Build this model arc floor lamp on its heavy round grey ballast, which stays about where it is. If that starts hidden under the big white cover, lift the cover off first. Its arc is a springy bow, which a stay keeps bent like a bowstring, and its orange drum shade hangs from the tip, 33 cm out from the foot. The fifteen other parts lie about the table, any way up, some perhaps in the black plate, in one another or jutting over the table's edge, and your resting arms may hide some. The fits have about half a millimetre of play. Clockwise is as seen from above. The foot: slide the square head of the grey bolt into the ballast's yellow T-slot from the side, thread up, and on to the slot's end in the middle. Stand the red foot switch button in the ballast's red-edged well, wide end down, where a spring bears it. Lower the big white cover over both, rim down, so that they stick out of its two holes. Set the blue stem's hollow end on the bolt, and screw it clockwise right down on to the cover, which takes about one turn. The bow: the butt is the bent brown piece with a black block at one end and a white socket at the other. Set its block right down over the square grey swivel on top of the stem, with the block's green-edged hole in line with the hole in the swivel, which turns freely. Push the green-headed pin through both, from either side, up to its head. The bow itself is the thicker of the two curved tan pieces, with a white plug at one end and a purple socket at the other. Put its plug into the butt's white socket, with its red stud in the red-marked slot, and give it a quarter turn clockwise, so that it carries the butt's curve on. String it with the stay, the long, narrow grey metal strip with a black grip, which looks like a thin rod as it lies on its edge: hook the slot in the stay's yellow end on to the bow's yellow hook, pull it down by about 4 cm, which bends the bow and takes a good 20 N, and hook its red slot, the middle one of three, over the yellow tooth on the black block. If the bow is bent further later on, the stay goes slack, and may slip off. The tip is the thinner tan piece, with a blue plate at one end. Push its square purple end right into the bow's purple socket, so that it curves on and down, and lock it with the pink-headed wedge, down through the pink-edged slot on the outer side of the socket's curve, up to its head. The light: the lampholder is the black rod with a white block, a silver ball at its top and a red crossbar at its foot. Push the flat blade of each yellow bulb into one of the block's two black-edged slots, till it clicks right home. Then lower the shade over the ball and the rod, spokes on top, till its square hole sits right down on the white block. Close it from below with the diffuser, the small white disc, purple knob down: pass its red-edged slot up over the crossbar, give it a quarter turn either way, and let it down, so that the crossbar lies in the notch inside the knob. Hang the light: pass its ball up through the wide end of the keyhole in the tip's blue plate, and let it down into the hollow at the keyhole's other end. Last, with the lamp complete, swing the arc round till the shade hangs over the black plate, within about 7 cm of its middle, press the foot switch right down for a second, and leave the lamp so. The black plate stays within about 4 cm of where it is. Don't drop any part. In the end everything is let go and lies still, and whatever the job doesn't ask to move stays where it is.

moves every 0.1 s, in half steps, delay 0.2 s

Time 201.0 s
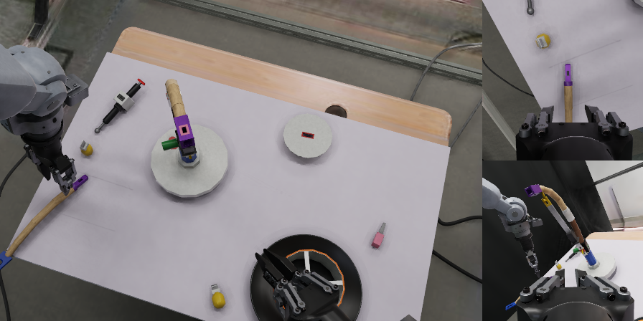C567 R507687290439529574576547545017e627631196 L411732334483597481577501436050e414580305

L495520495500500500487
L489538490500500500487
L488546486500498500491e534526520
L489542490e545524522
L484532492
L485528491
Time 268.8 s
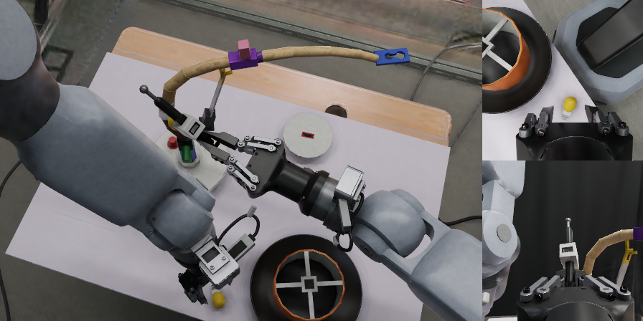C567 R484671332412500548548493588015e610646233 L489732281512597477416498447050e439579310

L495500503501532498500e504500501
L500500502500520498500
L500500502500510498500
hold
hold
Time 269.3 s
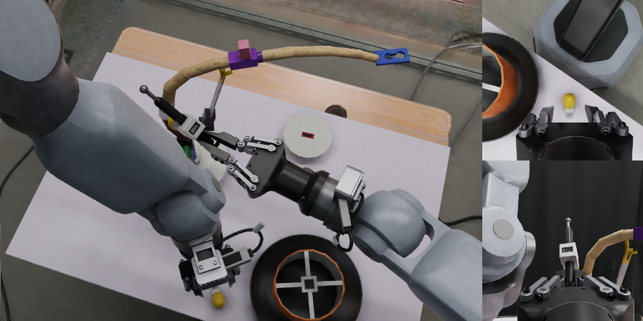C567 R484671332412500548548493588015e610646233 L488732283509597475404501470050e444578310

hold
L499520494500500500494
L498542490500500500494
L497548488
L500544490
L502538491e496544509
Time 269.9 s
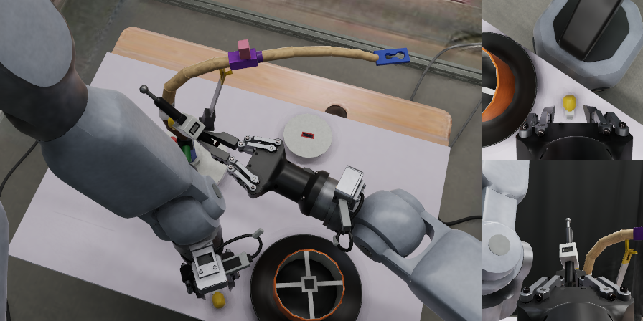C567 R484671332412500548548493588015e610646233 L488738281509596475404502470045e445582312

L502532491e490540509
L505520495
L503514497
L502508500502500500460
L502504500500502500460
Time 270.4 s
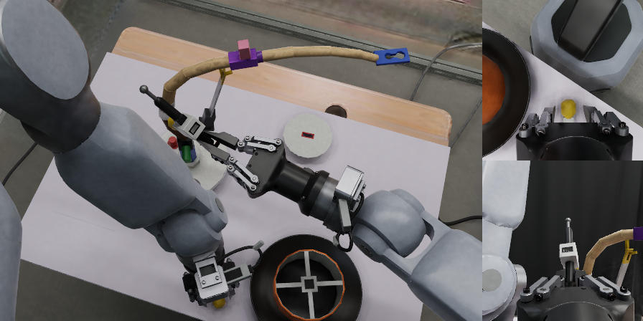C567 R484671332412500548548493588015e610646233 L488745279509596475405501470045e445590313

L501500498500502500467e490506500
L500500500500500500479e490506500
L501500498500498500479
L501500498500500500479
hold
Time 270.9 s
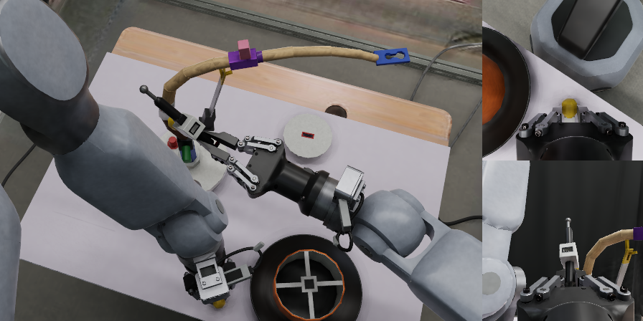C567 R484671332412500548548493588015e610647232 L489746280509597476404502471022e444590313

R514500488496494509490 L501478498
R527500477492490518490 L500456498
R542508477489490523490 L504438499
R543506475490486525490 L507430494500498500490
R545506472490486525490 L519418487500494500490
R547506474490486527490 L528410481500490502490
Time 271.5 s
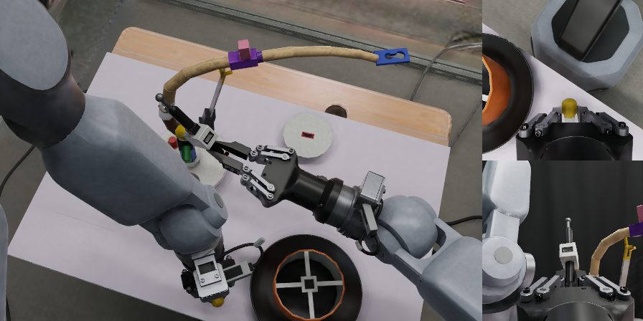C567 R490670325409487539538506592015e610649229 L489735279509597476405501470022e441582311

R548508470489484530490 L544396479499482502490
R550508469487484532490 L553384481497476505490e470438472
R552508467487484532490e478542479 L557382506496468509490e472442472
R550508467487484530490e474542480 L558384527495462512490
R532508486490492517490 L557386548496460509490
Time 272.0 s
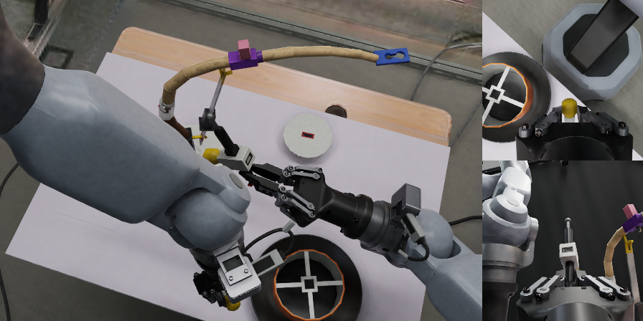C567 R502669316410465526519524595015e608655225 L498709275507596474413493451023e436566305

R511506501 L554386553498460507490
L553386555497460503490
L553386557498462500490
L553392565498462499490
L555396571497460497490
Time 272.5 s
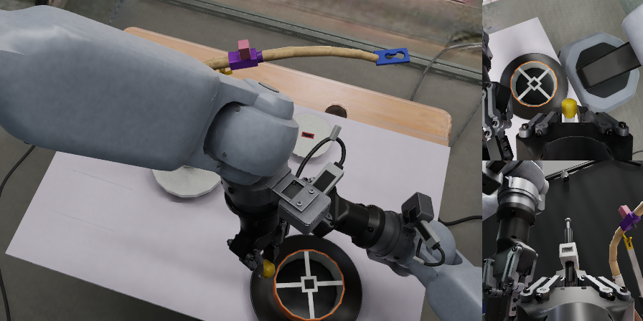C567 R506671314412459525514529595015e606659223 L511680286510595472437484424023e432555298

L553414582497460495490
L550428586497462495490e526468479
L527456576495470497490e530468480
L505478569500480498490
L487496547498486499490
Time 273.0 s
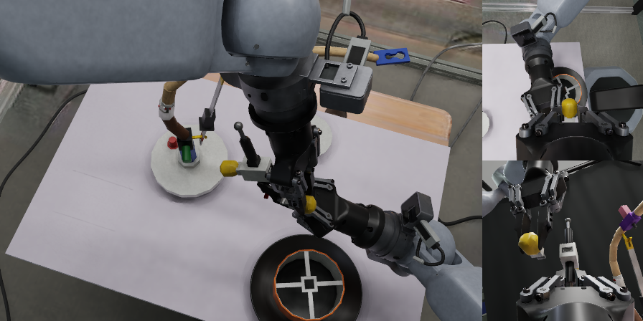C567 R506670314412459525513529595015e606659223 L523660304522594472464482408023e432548293

L482502529498492499490e502490491
L487504514e510486489
L493502506
hold
hold
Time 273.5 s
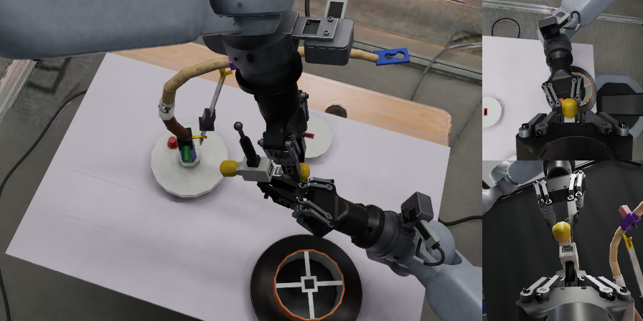C567 R506670314412459525513529595015e606659223 L520660311525593473470481406023e433546291

hold
L498500499
L494500499
L492502500
L492502502e509486487
L492502502e513484486
L490504502
L492504500
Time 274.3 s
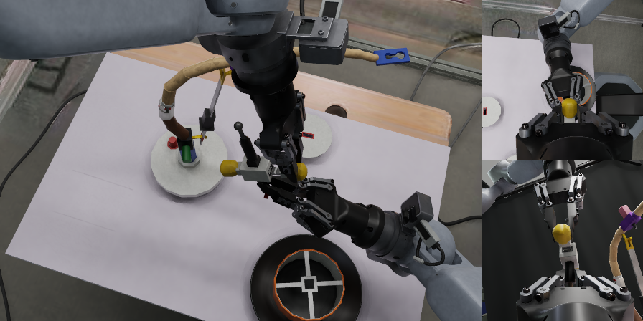C567 R506670314412459525513529595015e606659223 L519661311525593473470481407023e434545290

L494504499
L492504500
L490506500
L490506500e504492493
L492504500e507492494
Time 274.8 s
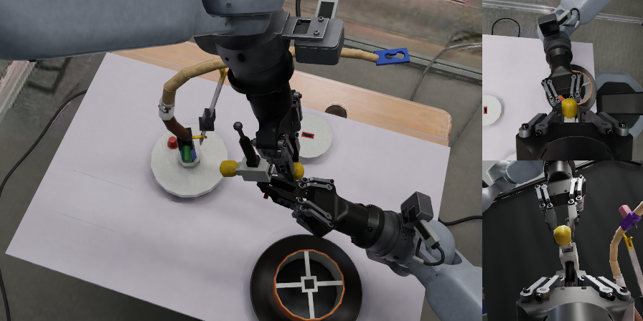C567 R506670314412459525513529595015e606659223 L518661311525593473470481406023e434544290

L494504499
L496504499
L498504499
L498502499
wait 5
L494504499
L492506502
L492506502
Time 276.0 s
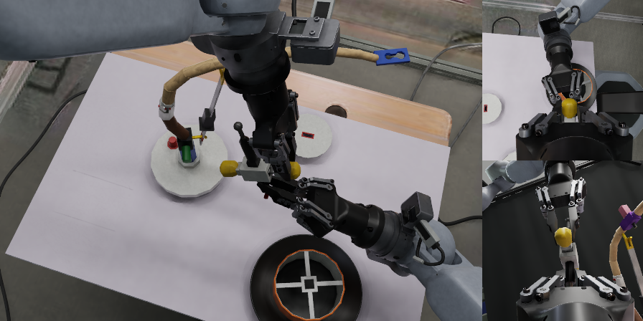C567 R506671314412459525513529595015e606659223 L517662312525593473470481406023e435543289

L490506502
L488506501
L488508501
L494506499
L494504501
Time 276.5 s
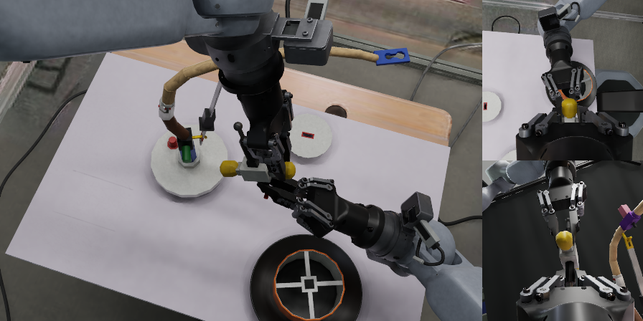C567 R506671314412459525513529595015e606659223 L516662312525593473470481407023e434543289

L494504501
L494504501
L494504501
L494504501
L494504501
L494504501
L494504501
L494504501
L494504501
L494504501
L494504501
L496502501
L498502500
L498502500500500502523
L498502500500500502523
L498502500500500500519
R495514495 L504496501500500498505
R497512497 L503486503
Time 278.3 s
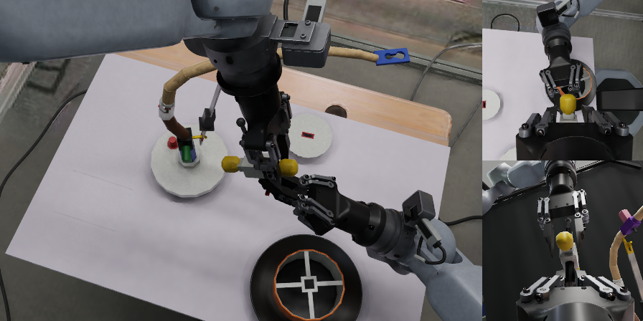C567 R506669314413458525513528595015e606659223 L515663312524593473470481407043e434543289

R498508499 L500476508
R498506500 L496458517
R500506498 L493446520
R500506498 L479460524500498492500
R500504498 L466482523497496486500
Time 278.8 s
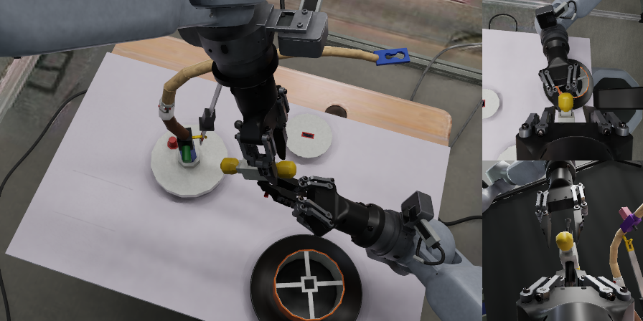C567 R506670314412459525513529595015e606659223 L512656313524593472470480407044e429543288

R500504498 L449506521493494481500
R500506498 L442518516493494479500
R500506498 L438524515490494478500
R500504498 L442524514490494478500
R500504498 L456518513494494483500
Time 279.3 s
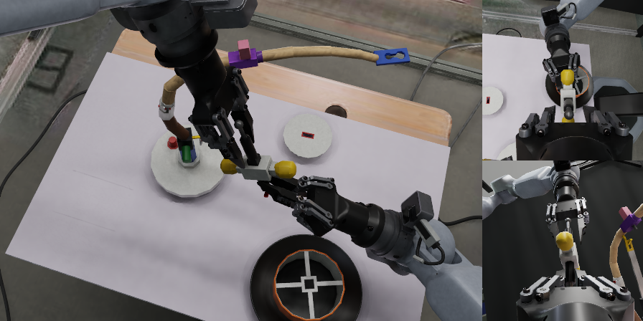C567 R506670314412459525513529595015e606659223 L500658317539587468470479407044e416547287

R500504498 L468512512497496486500
R500504498 L487502507498498492500
R500504498 L498498507
R500504498 L505494505
L505494505
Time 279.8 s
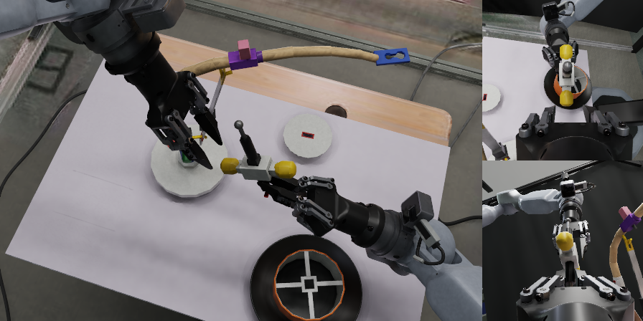C567 R506670314412459525513529595015e606659223 L492662319547582466471478407044e405554287

L505494505
L505494505
L505494503
L504496501
hold
hold
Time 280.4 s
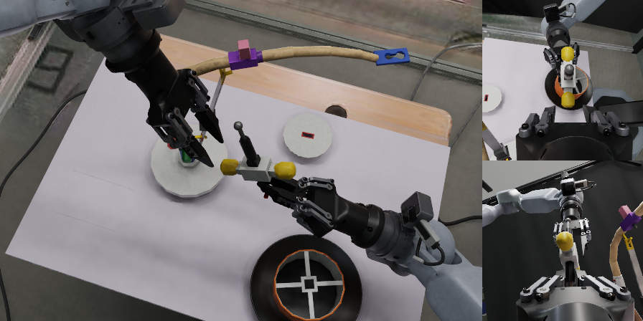C567 R506670314412459525513529595015e606659223 L492661319547581466471478407044e405554287

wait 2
R518484506
R535468510
R561438520
R576420524
R582414525 L519540485504488507506
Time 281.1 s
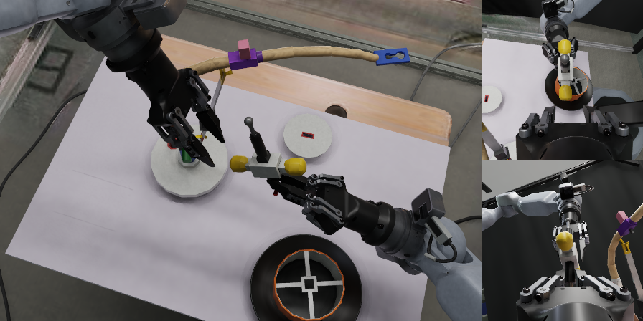C567 R512665315412459525513530594015e609655222 L493661319547581466471478407044e406554287

R578418524 L538578470509474512506
R573422521 L546596443506472517505
R571426522e517478492 L545600441504472517500
R569430522e513482495 L546598443506474517500e538522538
R567432522 L544596444506472515500e548528544
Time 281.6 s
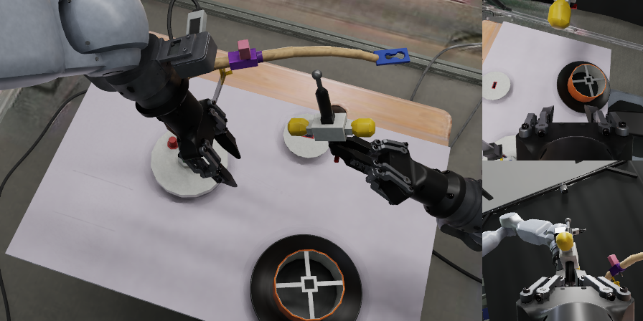C567 R532646320412460525513530595015e616647220 L502679316545588484495485401050e411555290

R541458515 L547594441506472515500
R514482507 L543596442506474517500
L546596443504474516500
L547596447506474515500
L540582455505478513500
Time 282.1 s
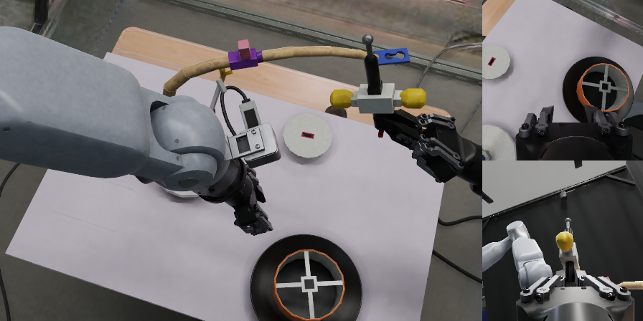C567 R540638323412459525513529595015e618644219 L514703306533594503526494404050e428563301

L536568456503482512500
L527548477504486507500
L520532483503492503500e525550517
L507516494e499534511
L504506493
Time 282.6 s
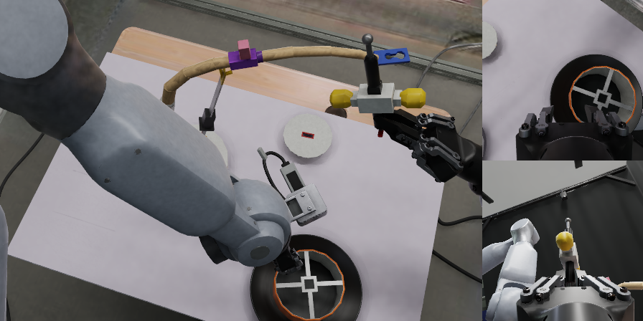C567 R540638323412459525513529595015e618644219 L521718299523596512541502409050e448574309

hold
hold
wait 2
L502520501500500500475
L507540504500500500475
L509548504500500500482
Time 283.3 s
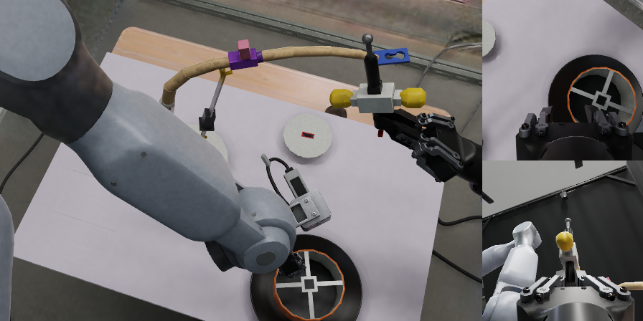C567 R540638323412459525513529595015e618644219 L522720298524596512542501409043e448580311

L509546504500500500495e499558515
L507538504e491556513
L507532502
L507520502
L504514501
